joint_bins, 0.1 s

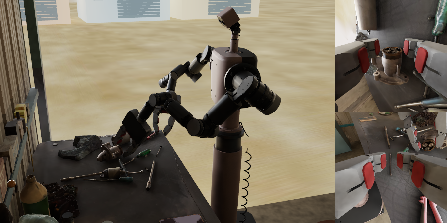R joints -70 41 -150 110 -103 28 -44, 359 -69 91, 25 80 -55, 96 -29 0, 34. L joints -127 -106 143 -73 -16 70 80, 569 3 39, 40 -47 -79, -51 60 -62, 69. Torso joints 66. Base. Camera 472 1686 856, -8 -94 -34, -100 9 0

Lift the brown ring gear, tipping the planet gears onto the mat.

128 128 128 128 128 128 128 74 128 128 128 128 127 128 129 166 128 128 128 128
